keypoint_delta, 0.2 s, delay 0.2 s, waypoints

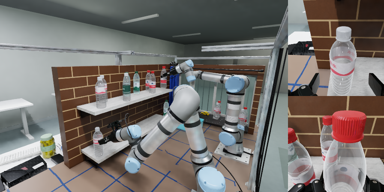R 197 151 1559, -73 43 53, 59 0 81, 61. L -272 515 932, -74 43 52, 58 0 82, 88. Camera 774, 0 22 97, 100 0 0

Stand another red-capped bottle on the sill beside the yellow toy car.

R544465468523498533475498469 L500500500500500501501500500
